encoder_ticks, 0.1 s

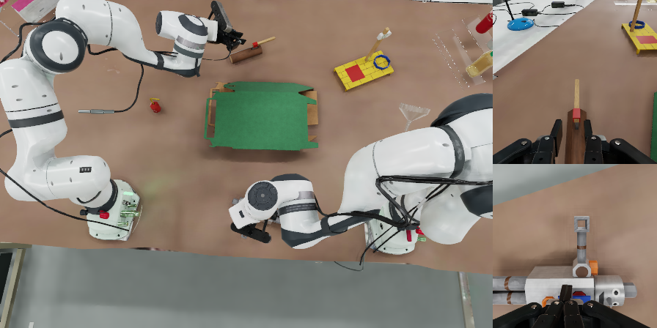R joints 66 11 28 -135 -8 145 -64, -39 -21 93, 0 -1 -100, 27 96 -1, 0. L joints 9 53 -54 -101 -61 182 113, 647 74 129, 35 -73 -59, -90 -43 1, 29. Camera -145 23 1114, 26 0 -96, 5 -100 1
2799,2174,2364,511,1958,3693,1320,0,2152,2646,1432,894,1353,4118,3329,29

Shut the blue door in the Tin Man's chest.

2802,2197,2356,521,1938,3709,1336,0,2152,2646,1432,894,1353,4118,3330,30
